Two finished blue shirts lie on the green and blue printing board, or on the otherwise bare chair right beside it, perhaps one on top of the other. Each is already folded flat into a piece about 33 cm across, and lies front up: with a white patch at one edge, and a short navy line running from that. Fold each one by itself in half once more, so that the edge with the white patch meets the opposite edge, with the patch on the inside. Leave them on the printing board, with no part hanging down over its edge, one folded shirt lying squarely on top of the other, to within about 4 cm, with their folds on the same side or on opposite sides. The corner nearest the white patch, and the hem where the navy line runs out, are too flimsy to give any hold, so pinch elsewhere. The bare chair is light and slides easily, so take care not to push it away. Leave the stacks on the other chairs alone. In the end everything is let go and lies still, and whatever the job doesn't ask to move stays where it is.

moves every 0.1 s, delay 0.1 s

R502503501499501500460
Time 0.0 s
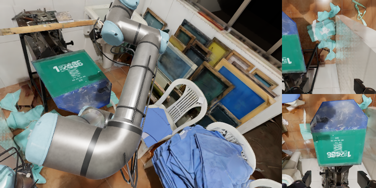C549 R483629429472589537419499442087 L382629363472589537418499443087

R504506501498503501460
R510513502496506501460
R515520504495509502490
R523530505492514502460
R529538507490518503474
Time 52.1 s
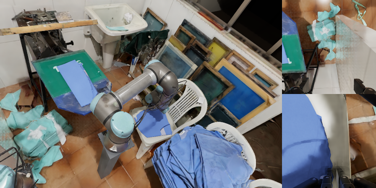C549 R613836480500600500467500595011 L382629363472589537418499443087

R500499500500500500491
R500499500500500500491
R500500500500500500491
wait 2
R500496500
R500493499
R501482498
R501473496
R501459493
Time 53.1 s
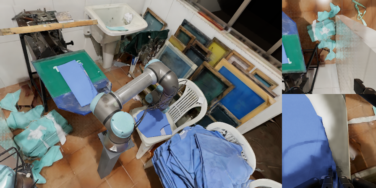C549 R613833480500600500468500595009 L382629363472589537418499443087

R501448491
R499436487
R498428485
R497425479
R496426475
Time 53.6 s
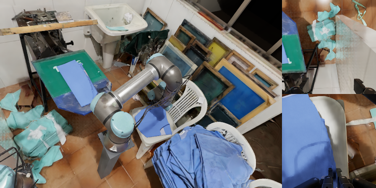C549 R613815476500600500468500595009 L382629363472589537418499443087

R496429471
R496432470
R499435469
R501438468
R504438469
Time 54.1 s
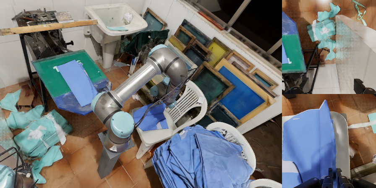C549 R612794468500600500468500595009 L382629363472589537418499443087

R505438470
R508438470
R509439468
R511442464
R513445459
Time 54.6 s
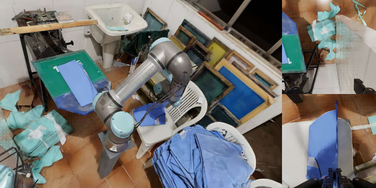C549 R614777460500600500468500595009 L382629363472589537418499443087

R515451454
R517456450
R518462447
R519467445
R517469448
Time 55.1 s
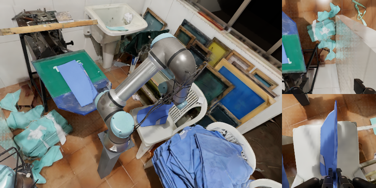C549 R620761444500600500468500595009 L382629363472589537418499443087

R516470452
R513471461
R510471469
R507473479
R504474487
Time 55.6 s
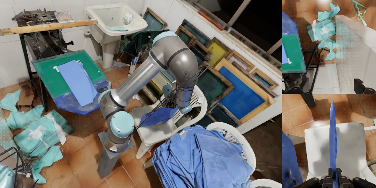C549 R624752432500600500468500595009 L382629363472589537418499443087

R502479493
R501483496
R500489498
R500493499
R500497499
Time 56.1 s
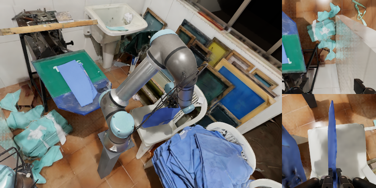C549 R624747430500600500468500595009 L382629363472589537418499443087

R500498500
hold
hold
hold
hold
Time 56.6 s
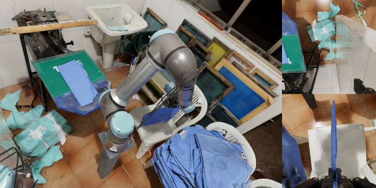C549 R624747430500600500468500595009 L382629363472589537418499443087

hold
hold
hold
hold
hold
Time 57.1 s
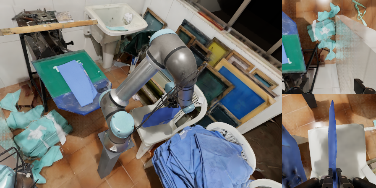C549 R624746430500600500467500595009 L382629363472589537418499443087

hold
hold
hold
hold
hold
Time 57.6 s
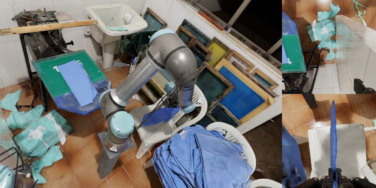C549 R624746430500600500467500595009 L382629363472589537418499443087

hold
hold
hold
hold
hold
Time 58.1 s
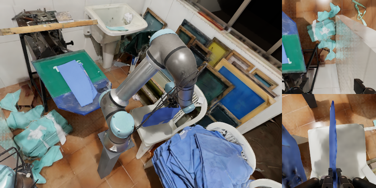C549 R624746430500600500467500595009 L382629363472589537418499443087

hold
hold
hold
hold
hold
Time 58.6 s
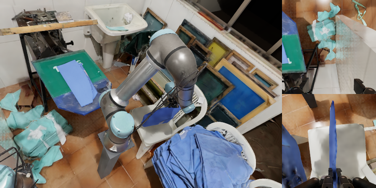C549 R624746430500600500467500595009 L382629363472589537418499443087

hold
hold
hold
hold
hold
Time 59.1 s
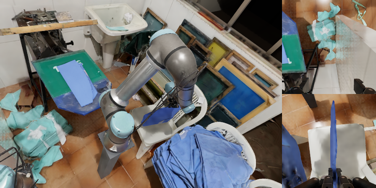C549 R624746430500600500467500595009 L382629363472589537418499443087

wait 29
R499498500
R499496500
R497491502500498500491
R495486504500496500491
R490481507500493500491
R486476510500489500491
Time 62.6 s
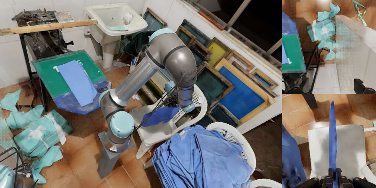C549 R623745430500600500466500594009 L382629363472589537418499443087

R481471513500485500491
R476467516500481499491
R469462520500475499491
R464458523500471499491
R457455526500465500491
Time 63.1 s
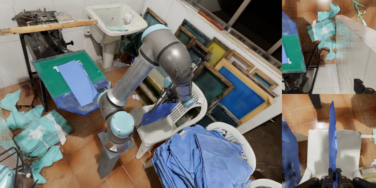C549 R617737434500600500451500587009 L382629363472589537418499443087

R452452529500461500491
R447450531500457500491
R444449533500453500491
R441447535500451500491
R438446536500450500491
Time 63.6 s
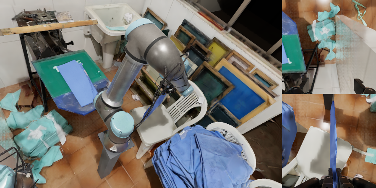C549 R603723443500600500420500560009 L382629363472589537418499443087

R436443537501449500491
R435442537501449500491
R433439537501449500491
R432438538501449499491
R429437538501451499491
